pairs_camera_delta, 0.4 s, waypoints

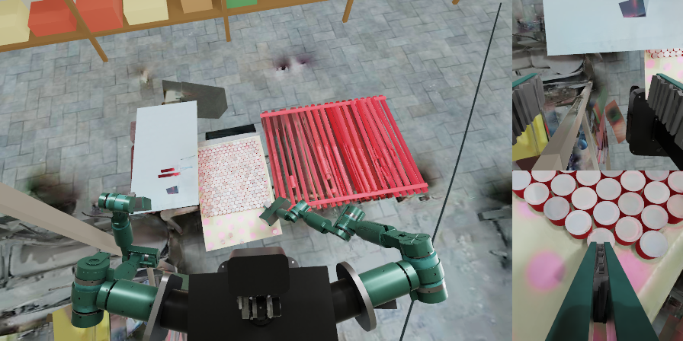R 49 196 1609, -37 -4 93, 70 -67 25, 0. L -480 154 1245, -2 20 98, 100 -9 4, 80. Camera 1576, -2 -41 -91

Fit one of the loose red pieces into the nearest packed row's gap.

R: position x=-6 y=-6 z=+2 rotation rx=-0.1 ry=+0.1 rz=-0.4 | L: rotation rx=+0.0 ry=-0.1 rz=+0.0
